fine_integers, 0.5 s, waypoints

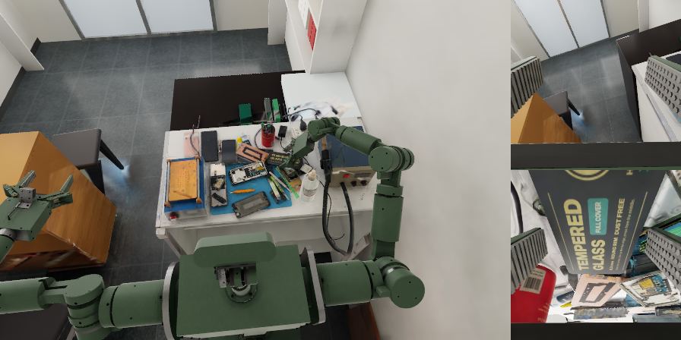R 609 -213 21, 18 46 -87, -95 32 -2, 84. L 340 511 444, 94 1 -35, -10 -95 -29, 85. Camera -123 -32 1125, 53 -4 -85, -9 -100 -1
60867,-21330,2082,-15682,21747,3867,8426,33952,51121,44394,-24175,3675,-16674,8520

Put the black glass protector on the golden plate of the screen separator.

60782,-21528,2450,-15667,21714,3952,6790,33952,51121,44394,-24175,3675,-16674,8520
